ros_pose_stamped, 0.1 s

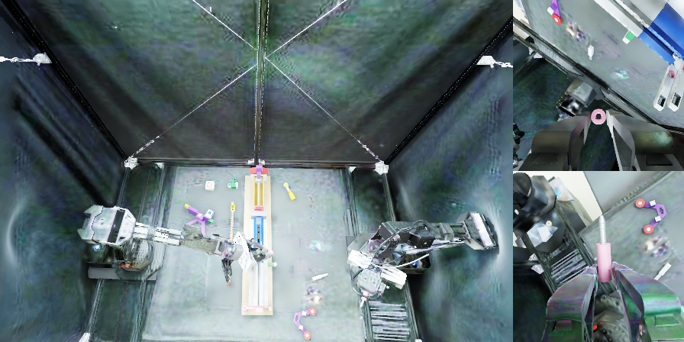R -133 -328 318, -60 7 -80, 48 83 -29, 12. L -13 -41 186, -2 -83 -56, 80 33 -51, 16. Camera -208 17 1216, 45 -1 -89, 2 -100 2
right_pose: {position: {x: -0.1326, y: -0.3275, z: 0.3176}, orientation: {x: -0.288, y: -0.904, z: 0.060, w: 0.310}}
right_gripper: {position: 0.0119}
left_pose: {position: {x: -0.0132, y: -0.0408, z: 0.1857}, orientation: {x: 0.396, y: 0.791, z: -0.421, w: 0.201}}
left_gripper: {position: 0.0164}

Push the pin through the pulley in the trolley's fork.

right_pose: {position: {x: -0.1327, y: -0.3086, z: 0.3313}, orientation: {x: -0.370, y: -0.864, z: 0.058, w: 0.336}}
right_gripper: {position: 0.0000}
left_pose: {position: {x: 0.0033, y: -0.0284, z: 0.1738}, orientation: {x: 0.460, y: 0.754, z: -0.401, w: 0.242}}
left_gripper: {position: 0.0000}
